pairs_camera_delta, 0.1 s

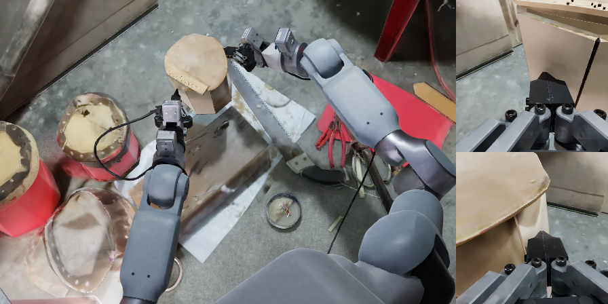R -22 -266 1308, -83 -17 54, 38 -88 30, 0. L -131 -155 1274, 1 -78 62, 100 1 -1, 0. Camera 1452, 0 -33 -95

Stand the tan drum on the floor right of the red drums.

R: position x=-22 y=+4 z=+4 rotation rx=-1.2 ry=-2.0 rz=-2.6 | L: position x=+13 y=-17 z=+1 rotation rx=+0.9 ry=+0.9 rz=+0.8
